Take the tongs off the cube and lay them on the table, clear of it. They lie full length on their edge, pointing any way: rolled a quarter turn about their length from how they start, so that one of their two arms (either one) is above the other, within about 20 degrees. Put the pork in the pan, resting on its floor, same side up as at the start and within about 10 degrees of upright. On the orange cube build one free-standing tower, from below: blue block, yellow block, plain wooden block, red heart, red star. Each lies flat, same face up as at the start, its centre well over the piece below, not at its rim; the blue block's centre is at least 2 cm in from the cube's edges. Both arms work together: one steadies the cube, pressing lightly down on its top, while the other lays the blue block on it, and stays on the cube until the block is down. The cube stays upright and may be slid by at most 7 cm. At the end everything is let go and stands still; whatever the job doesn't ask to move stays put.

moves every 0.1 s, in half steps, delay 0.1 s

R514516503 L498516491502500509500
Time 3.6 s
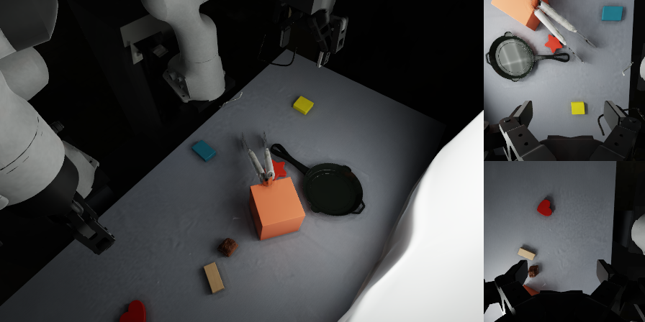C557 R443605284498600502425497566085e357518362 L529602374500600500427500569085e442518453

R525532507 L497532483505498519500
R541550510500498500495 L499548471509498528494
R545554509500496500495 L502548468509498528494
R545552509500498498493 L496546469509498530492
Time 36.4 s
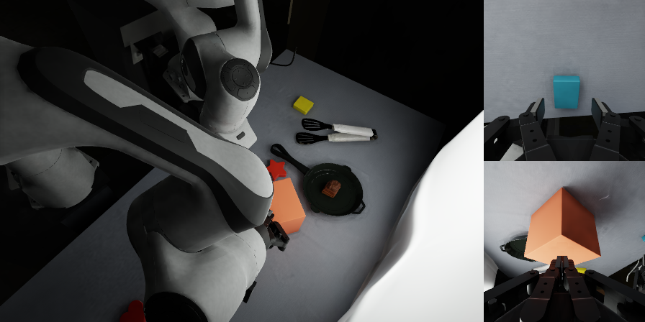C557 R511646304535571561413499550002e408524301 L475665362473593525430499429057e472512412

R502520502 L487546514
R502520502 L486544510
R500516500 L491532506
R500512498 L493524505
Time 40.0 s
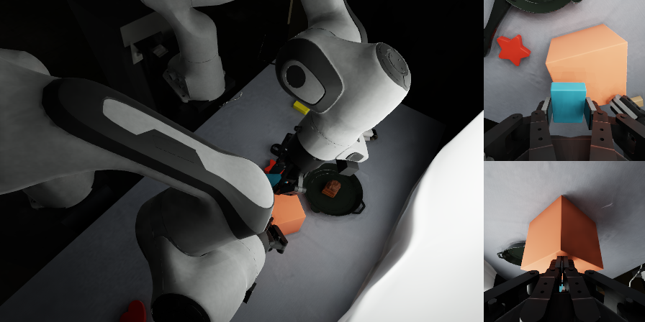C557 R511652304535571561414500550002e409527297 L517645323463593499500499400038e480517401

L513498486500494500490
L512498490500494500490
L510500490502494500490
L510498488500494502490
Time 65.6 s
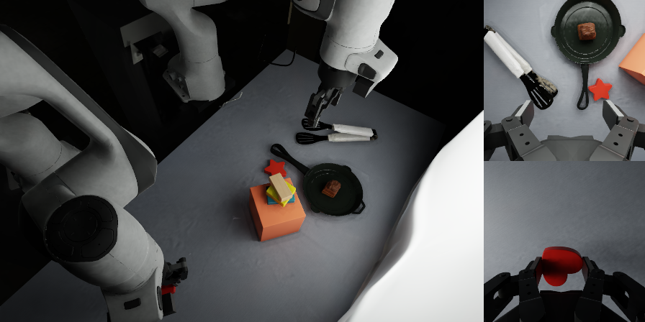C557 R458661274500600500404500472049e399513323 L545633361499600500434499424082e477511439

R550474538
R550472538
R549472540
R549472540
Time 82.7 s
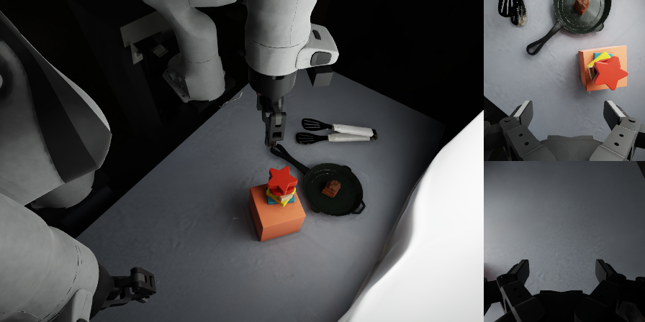C557 R450625260500600500404500472082e383510344 L510616338500600499513499401084e475512446

hold
hold
hold
hold
hold
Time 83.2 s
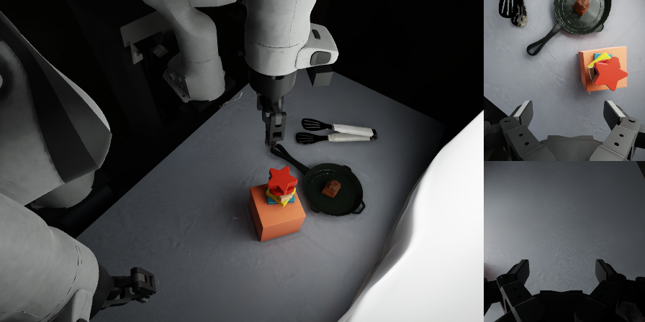C557 R450625260500600500404500472082e383510344 L510616338500600499513499401084e475512446

hold
hold
hold
hold
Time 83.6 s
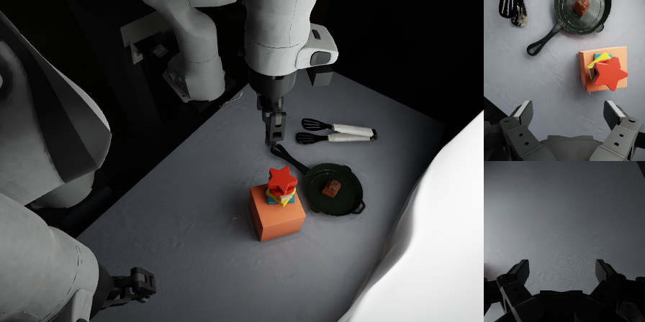C557 R450625260500600500404500472082e383510344 L510616338500600499514499401084e475512446

hold
hold
hold
hold
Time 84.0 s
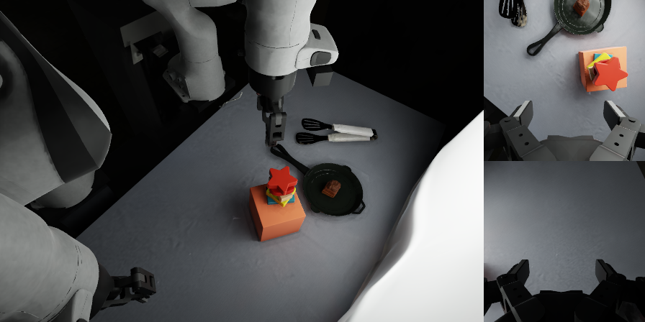C557 R450625260500600500404500472082e383510344 L510616338500600499514499401084e475512446

done
